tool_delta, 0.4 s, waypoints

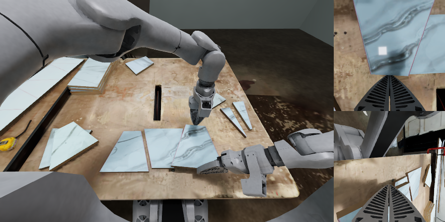R 130 555 173, -71 70 7, -70 -71 5, 0. L 145 552 402, -1 100 -5, -100 -1 6, 0. Base. Head 0 48. Camera 635, 0 75 66, 100 0 0

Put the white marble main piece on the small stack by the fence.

R503536540500501501500 L501555502500500500500 B500500500
